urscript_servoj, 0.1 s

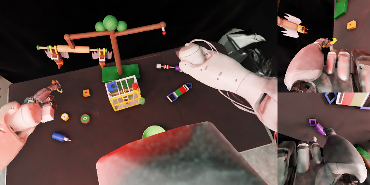R joints 77 -40 4 68 -101 30 -35, 562 -299 54, -9 -23 -97, -93 37 0, 43, tips -48 -71 200, -43 -120 199, -23 -78 100, -3 -80 92, 15 -86 82. L joints 94 -61 -21 83 12 -21 -21, 561 293 136, 54 -76 -37, 15 52 -84, 15, tips -40 88 191, -39 112 193, -19 78 98, 0 79 93, 19 85 82. Camera 190 34 806, 35 -10 -93, -27 -96 0
servoj([1.3383, -0.6957, 0.0710, 1.1821, -1.7710, 0.5252, -0.6192]) # right
rq_move(139) # right
set_thumb([-0.048, -0.071, 0.200]) # right
set_index([-0.043, -0.120, 0.199]) # right
set_middle([-0.023, -0.078, 0.100]) # right
set_ring([-0.003, -0.080, 0.092]) # right
set_little([0.015, -0.086, 0.082]) # right
servoj([1.6378, -1.0713, -0.3738, 1.4534, 0.2098, -0.3602, -0.3640]) # left
rq_move(215) # left
set_thumb([-0.040, 0.088, 0.191]) # left
set_index([-0.039, 0.112, 0.193]) # left
set_middle([-0.019, 0.078, 0.098]) # left
set_ring([0.000, 0.079, 0.093]) # left
set_little([0.019, 0.085, 0.082]) # left

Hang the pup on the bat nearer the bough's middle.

rq_move(133) # right
servoj([1.6044, -1.1316, -0.2998, 1.5194, 0.6056, -0.3911, -0.3232]) # left
rq_move(255) # left
